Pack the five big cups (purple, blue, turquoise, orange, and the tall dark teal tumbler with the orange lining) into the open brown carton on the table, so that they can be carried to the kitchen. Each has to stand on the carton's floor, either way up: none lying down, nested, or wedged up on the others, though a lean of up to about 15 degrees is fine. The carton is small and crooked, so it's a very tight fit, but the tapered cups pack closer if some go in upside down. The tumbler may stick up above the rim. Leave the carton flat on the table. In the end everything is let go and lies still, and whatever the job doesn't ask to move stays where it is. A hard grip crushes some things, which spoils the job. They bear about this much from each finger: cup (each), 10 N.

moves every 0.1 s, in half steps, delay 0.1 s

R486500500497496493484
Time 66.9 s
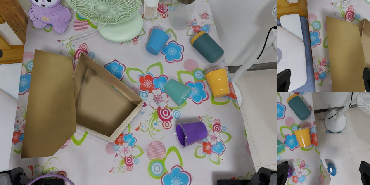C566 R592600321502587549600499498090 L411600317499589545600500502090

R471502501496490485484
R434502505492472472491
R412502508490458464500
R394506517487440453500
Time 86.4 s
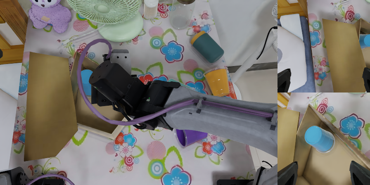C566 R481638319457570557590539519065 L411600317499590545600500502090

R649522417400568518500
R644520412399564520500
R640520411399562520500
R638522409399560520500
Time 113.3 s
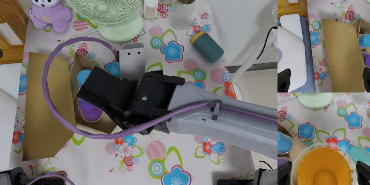C566 R495625317498566575599493508080 L411600317499590545600500502090

R385492556560516518500
R415486547544514515500
R437486536533510511500
R466478525525508508500
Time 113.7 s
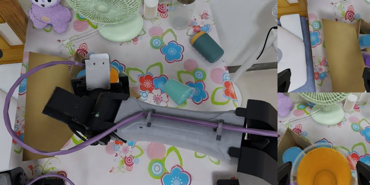C566 R478630322499549587600495504080 L411600317499590545600500502090

R485474518519508505500
R494476513515508505500
R496478513513506504500
R498484512514506502500
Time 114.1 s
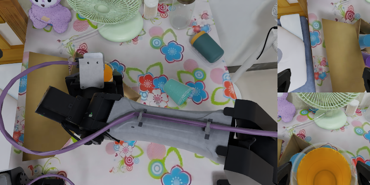C566 R475629324499546589600497503080 L411600317499590545600500502090

R498486510512506502500
R499490508510506502500
R499494506506504501500
R497494504
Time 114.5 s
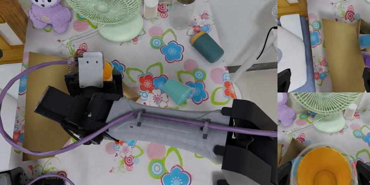C566 R475628325500542591600497501080 L411600317499590545600500502090

R498494502
R498496500
hold
hold
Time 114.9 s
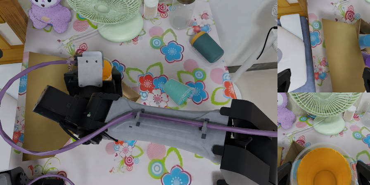C566 R474627325501541591600498500080 L411600317499590545600500502090

hold
R494514497499496508500
R487526494500494514500
R491544494500494512500
R497552493499494506500
